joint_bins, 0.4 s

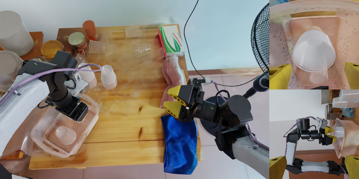R joints 15 80 27 55 -56 94, 285 -87 224, 31 95 1, -4 3 -100, 81. L joints -14 95 77 -74 0 14, 277 242 127, -4 1 -100, -46 -89 1, 76. Camera 45 10 795, 43 1 -90, 3 -100 0

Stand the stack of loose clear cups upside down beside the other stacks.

128 128 128 128 128 128 216 128 131 113 145 127 129 200
